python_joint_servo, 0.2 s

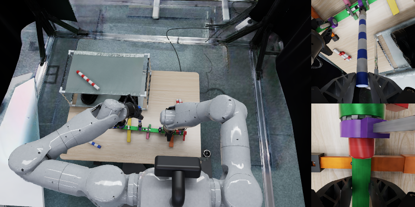R joints -1 -89 -51 -86 -92 -38 -6, 335 3 25, 0 1 -100, -100 6 0, 22. L joints 14 -11 2 -128 78 -42 -22, 385 159 248, 43 -36 -83, 53 84 -10, 16. Camera -23 53 1304, 38 2 -92, 5 -100 0
right.servo_j([-0.013, -1.545, -0.896, -1.494, -1.601, -0.659, -0.098])
right.gripper.move(0.022)
left.servo_j([0.243, -0.189, 0.027, -2.239, 1.360, -0.734, -0.391])
left.gripper.move(0.016)

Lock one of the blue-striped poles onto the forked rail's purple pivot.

right.gripper.move(0.009)
left.servo_j([0.254, -0.190, 0.036, -2.237, 1.374, -0.722, -0.388])
left.gripper.move(0.000)
